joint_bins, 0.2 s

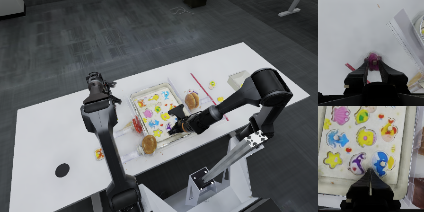R joints 68 108 -45 -49 28 103, 199 -31 24, 35 3 -93, 12 -99 1, 0. L joints -3 136 -108 -7 62 38, 485 244 18, 6 -6 -100, -66 -75 0, 28. Camera -97 217 748, 52 -24 -82, -43 -90 0

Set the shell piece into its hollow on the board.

128 128 128 128 128 128 0 128 128 128 128 128 128 71
